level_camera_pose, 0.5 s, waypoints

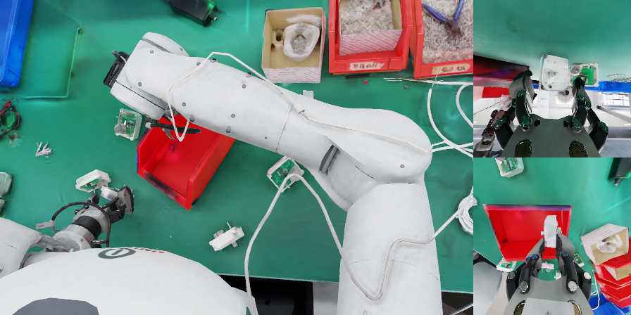R -271 681 282, -20 95 24, 53 -10 84, 21. L -486 801 109, 0 76 65, -100 2 -2, 74. Camera 850, -22 95 22, 97 23 0
R432670321480595524553490584021 L379700277500576565400502498074

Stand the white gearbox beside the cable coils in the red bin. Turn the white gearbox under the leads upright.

R430686322485597518552492585000 L378691272492586551401500483053
